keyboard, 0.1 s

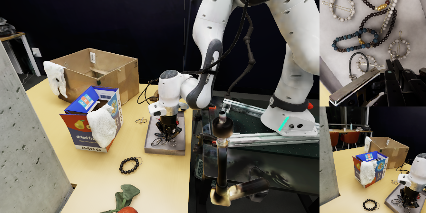R 42 636 639, 2 100 -1, 85 -2 -53, 8. Camera 683, 0 57 82, 100 0 0

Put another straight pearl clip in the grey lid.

> f3 x8
